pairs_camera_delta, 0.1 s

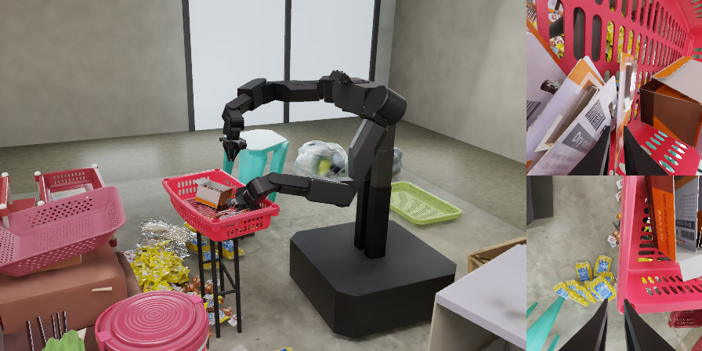R -142 -73 2076, -11 94 32, -85 8 -53, 15. L -101 132 1871, -52 51 69, -44 -85 29, 13. Camera 797, 0 -94 -34

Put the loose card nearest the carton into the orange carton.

R: position x=+0 y=+0 z=+0 grip=+1 | L: position x=+0 y=+0 z=+0 grip=+1
